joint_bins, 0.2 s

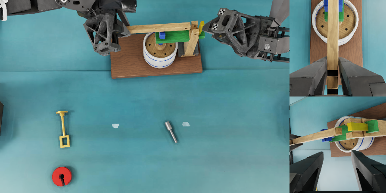R joints -19 -24 46 -39 24 118, 166 -142 212, 48 60 -63, -7 -69 -72, 31. L joints 29 4 20 -23 37 40, 191 45 165, 6 -56 -82, -100 -9 -1, 11. Camera -157 4 837, 27 0 -96, 0 -100 0

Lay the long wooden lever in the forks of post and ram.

128 128 128 128 128 128 123 128 128 128 128 128 128 0
